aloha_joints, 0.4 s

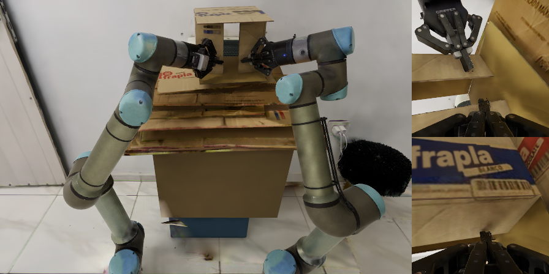R joints -64 -77 -45 -81 120 -101, 324 -149 925, 50 80 -34, -18 -29 -94, 1. L joints 6 -100 44 -101 -56 -102, 319 -54 922, 63 -70 -33, -22 25 -94, 0. Camera -564 1 1213, 83 -1 -56, -1 -100 1
[0.100, -1.750, 0.771, -1.766, -0.975, -1.788, 0.00, -1.125, -1.344, -0.785, -1.418, 2.098, -1.771, 0.01]

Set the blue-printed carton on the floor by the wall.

[-0.291, -1.884, 0.943, -2.050, -0.648, -1.632, 0.46, -1.476, -1.390, -0.695, -1.573, 2.395, -1.956, 0.00]
